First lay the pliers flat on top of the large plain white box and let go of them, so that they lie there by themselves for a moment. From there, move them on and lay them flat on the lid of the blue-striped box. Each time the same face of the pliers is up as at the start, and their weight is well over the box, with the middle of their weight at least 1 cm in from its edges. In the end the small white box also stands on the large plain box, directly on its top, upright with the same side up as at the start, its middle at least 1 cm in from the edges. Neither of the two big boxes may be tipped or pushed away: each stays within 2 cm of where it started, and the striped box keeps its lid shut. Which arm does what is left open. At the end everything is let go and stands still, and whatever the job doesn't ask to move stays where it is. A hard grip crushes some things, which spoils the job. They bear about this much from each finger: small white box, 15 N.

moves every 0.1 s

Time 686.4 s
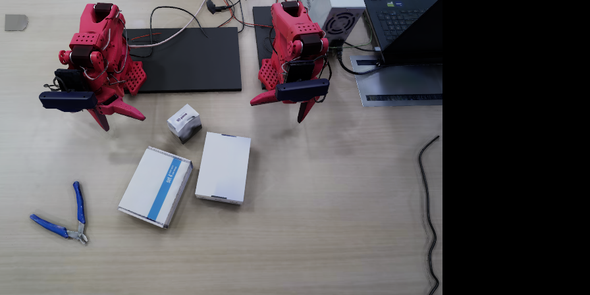C571 R442627304496590457408514536115 L541624310506591458598503520116

R500497495500498501500
R500495492502496502500
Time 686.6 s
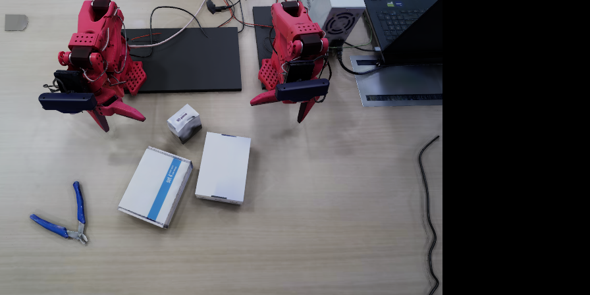C571 R442626303497590457407513534115 L541624310506591458598503520116

R498489486503493503488
R498486481503492504488
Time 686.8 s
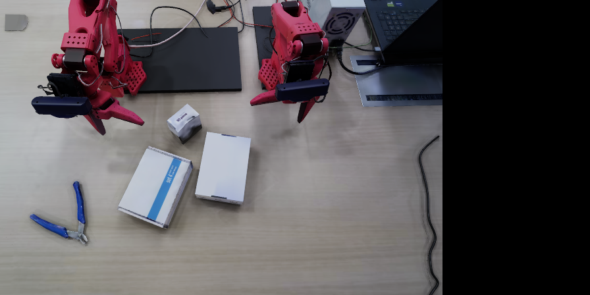C571 R442624300496591459405509529109 L541624310506591458598503520116

R497486475503490505479
R496487472503489505486
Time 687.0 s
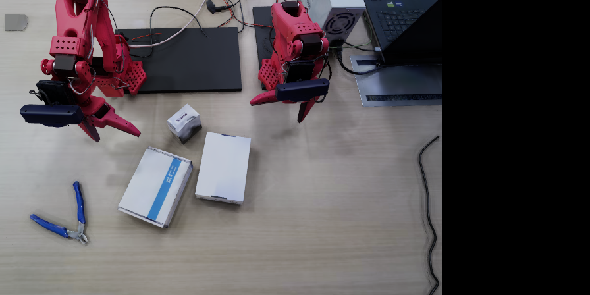C571 R441621294496592461403505522097 L541624310506591458598503520116

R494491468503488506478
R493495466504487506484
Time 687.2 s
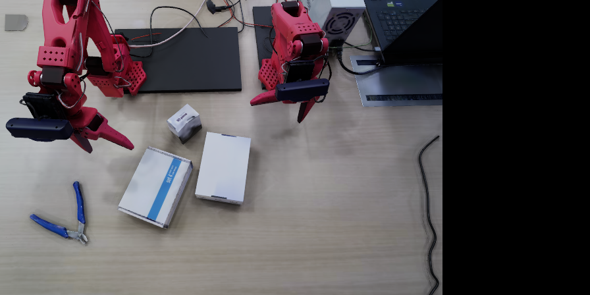C571 R439619288495593463401500513085 L541624310506591458598503520116

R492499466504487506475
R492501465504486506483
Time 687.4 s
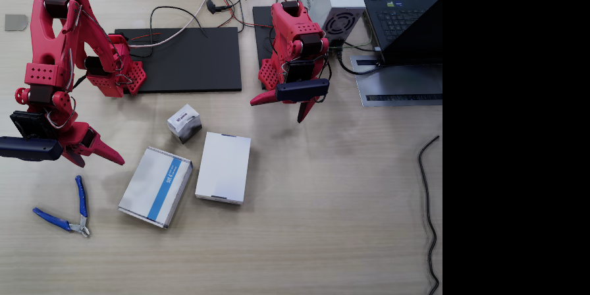C571 R438619280495594465400495503070 L541624310506591458598503520116

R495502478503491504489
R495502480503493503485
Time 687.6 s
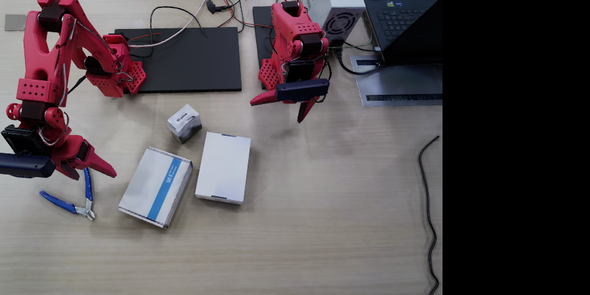C571 R436619275494594466400493497062 L541624310506591458598503520116

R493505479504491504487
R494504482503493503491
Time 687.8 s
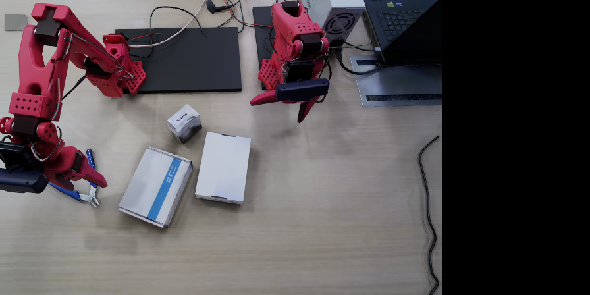C571 R435619271494594467401490491053 L541624310506591458598503520116

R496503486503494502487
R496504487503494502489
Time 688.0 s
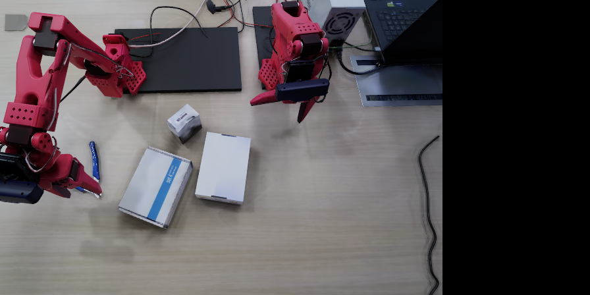C571 R434620268493595468402489486046 L541624310506591458598503520116

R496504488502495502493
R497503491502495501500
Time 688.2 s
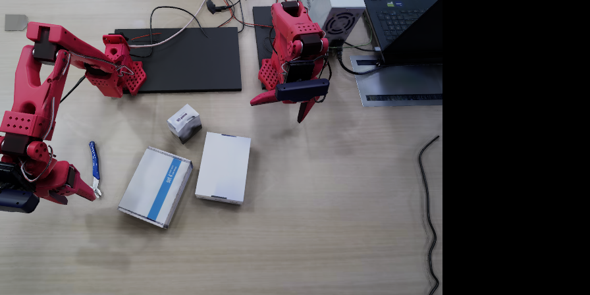C571 R433620265493595468402487483042 L541624310506591458598503520116

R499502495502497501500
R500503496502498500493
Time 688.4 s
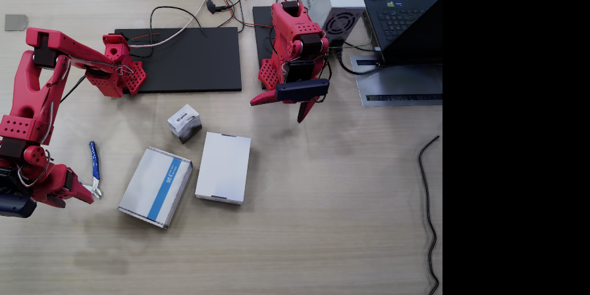C571 R432620264493595469403487481041 L541624310506591458598503520116

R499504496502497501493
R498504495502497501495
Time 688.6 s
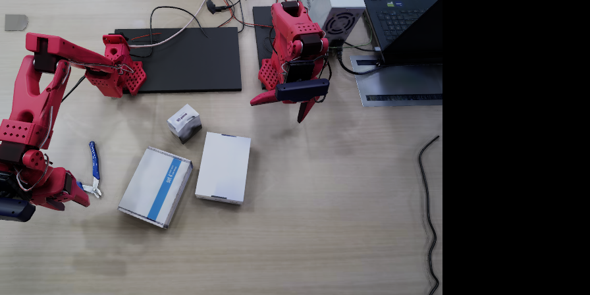C571 R432621263493595469403486479036 L541624310506591458598503520116

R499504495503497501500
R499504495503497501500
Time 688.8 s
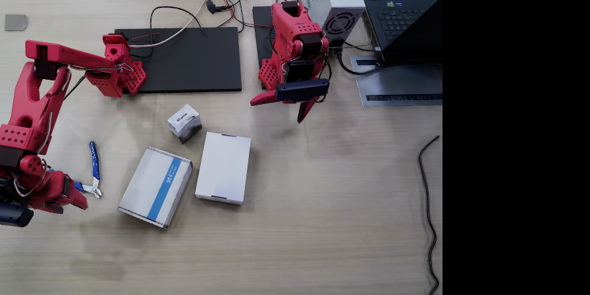C571 R431621262493595470404486477035 L541624310506591458598503520116

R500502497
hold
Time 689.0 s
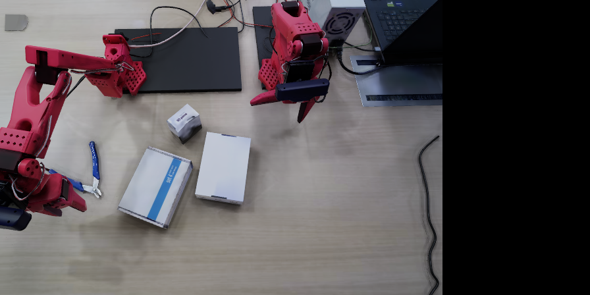C571 R431621261493595470404485476035 L541624310506591458598503520116

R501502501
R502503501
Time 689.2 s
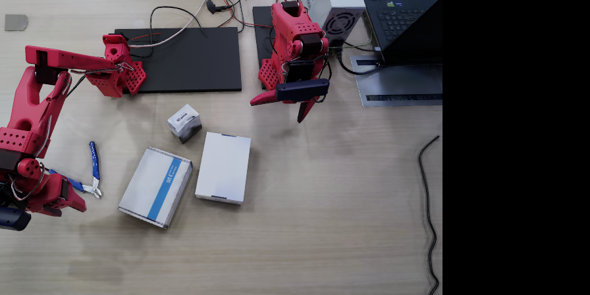C571 R431621261493595470404485476035 L541624310506591458598503520116

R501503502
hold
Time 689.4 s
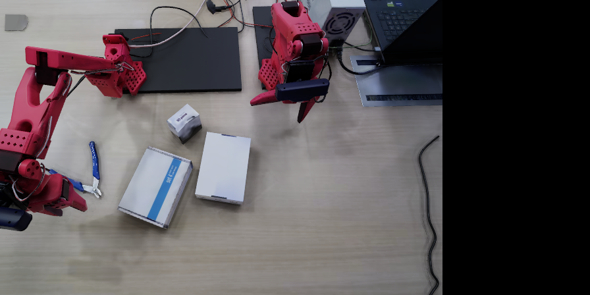C571 R431621261493595471404486476035 L541624310506591458598503520116

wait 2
R502500507
R503499513500501499500
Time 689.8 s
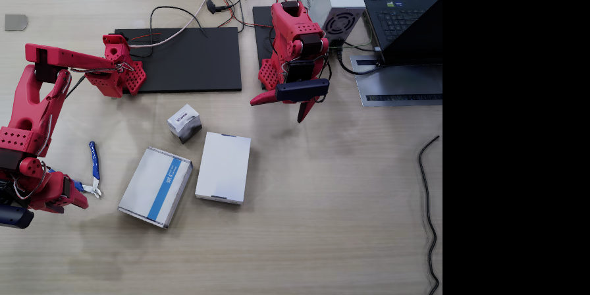C571 R431621263493596472404486476035 L541624310506591458598503520116

R504499520
R505501525
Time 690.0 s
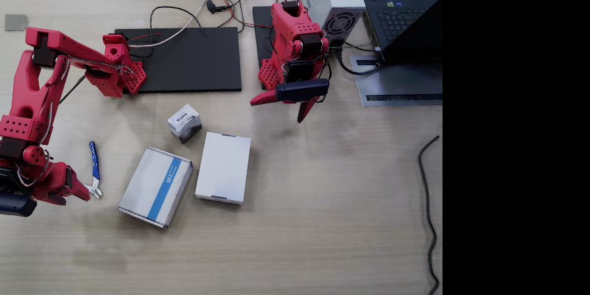C571 R432621267493596471404486476035 L541624310506591458598503520116

R505505529501501499500
R505506530501502499500
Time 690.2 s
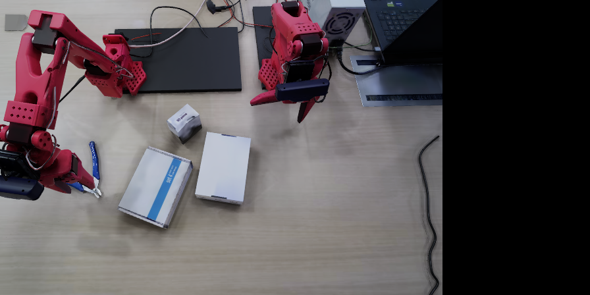C571 R433621273494596472404487476035 L541624310506591458598503520116

R505510532501503499500
R505513532500503499500
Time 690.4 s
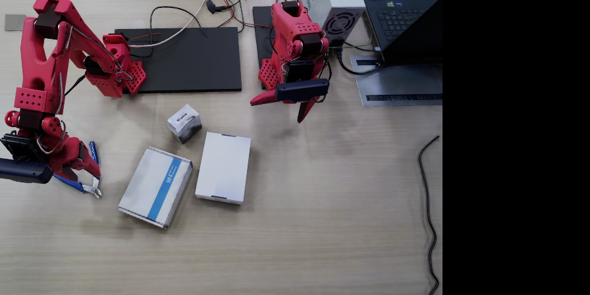C571 R434623279494596471404487477035 L541624310506591458598503520116

R504519522
R501522510
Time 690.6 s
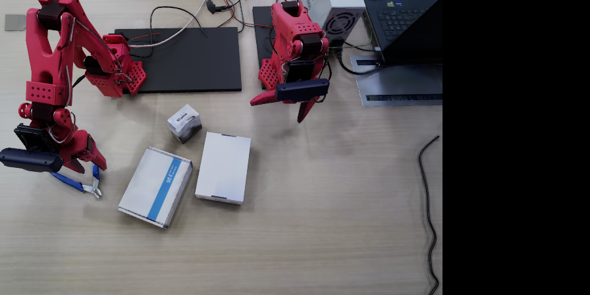C571 R435627282494595470403487478035 L541624310506591458598503520116

R505515505501499499479
R510508506502496499479
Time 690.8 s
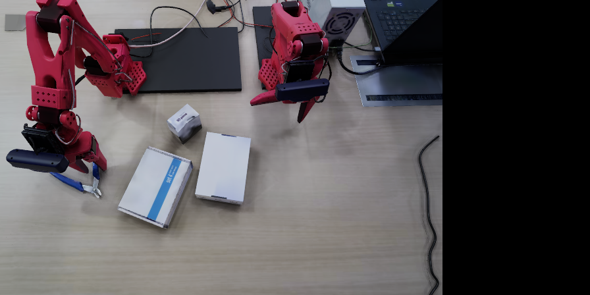C571 R436629283494596471404487477023 L541624310506591458598503520116

R507502502500498500472
R504502501500499500483
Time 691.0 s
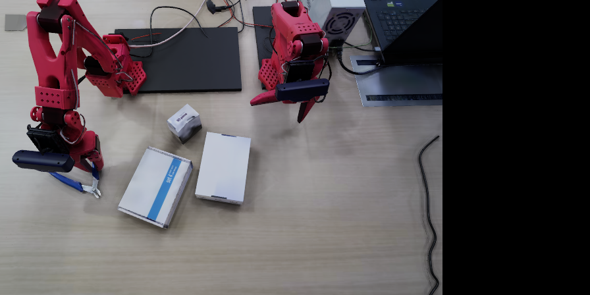C571 R437630284495596472404488475012 L541624310506591458598503520116

R501501500500501500490
R501500500499500500490
R501500500499500500490
R501495500
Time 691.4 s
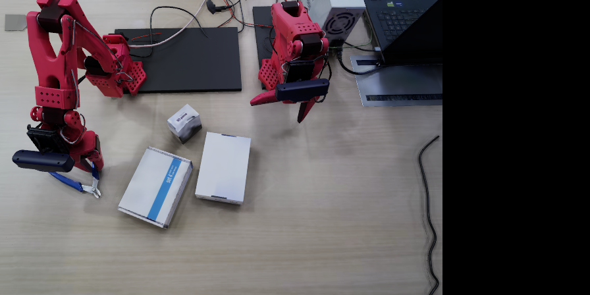C571 R437630284495596472404488475012 L541624310506591458598503520116

R501490501
R500481500
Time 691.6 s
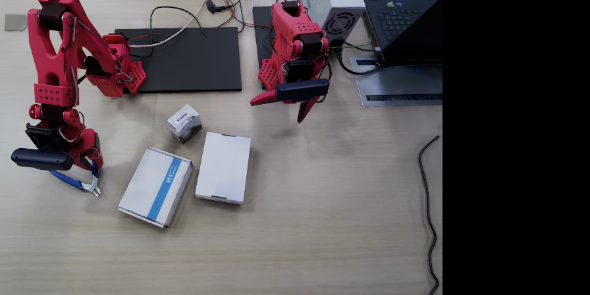C571 R437628285495596474404489475012 L541624310506591458598503520116

R500475498
R500482496
